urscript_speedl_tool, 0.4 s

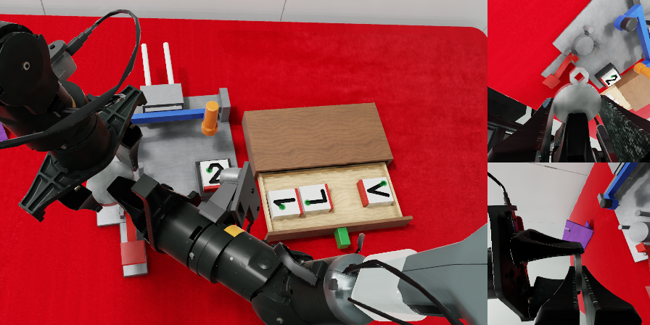R -66 535 249, -77 26 58, 29 96 -5, 7. L -84 535 260, 23 97 0, 56 -13 82, 55. Camera 690, 11 87 48, 99 -13 0

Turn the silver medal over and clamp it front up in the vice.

speedl(in_tool([0.000, 0.004, 0.001, -0.01, 0.00, 0.00]), a=5) # right
rq_move(255) # right
speedl(in_tool([0.000, 0.000, -0.001, 0.00, 0.00, 0.00]), a=5) # left
rq_move(35) # left
